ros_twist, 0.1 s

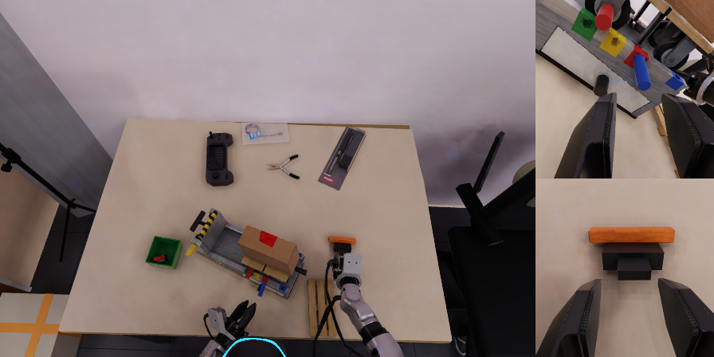R 374 -238 43, 84 0 -54, -2 -100 -3, 42. L 216 42 81, 84 -52 -15, -28 -65 71, 33. Camera 67 -24 1099, 48 3 -88, 5 -100 -1

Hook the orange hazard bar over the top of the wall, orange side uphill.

right_twist: {linear: {x: 0.039, y: -0.018, z: -0.027}, angular: {x: -0.03, y: 0.04, z: -0.03}}
right_gripper: {position: 0.042}
left_twist: {linear: {x: -0.018, y: 0.064, z: 0.014}, angular: {x: 0.60, y: -0.32, z: 0.09}}
left_gripper: {position: 0.034}
